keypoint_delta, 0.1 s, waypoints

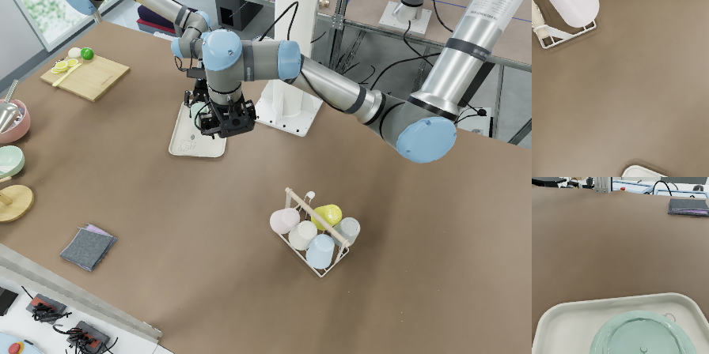R -263 949 906, -16 60 -79, -98 0 20, 70. L -104 688 602, -6 98 17, -94 0 -34, 88. Camera 1028, 0 83 55, 100 0 0

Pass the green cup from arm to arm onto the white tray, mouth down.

R500515500461501508540500492 L500500501496500497504500499
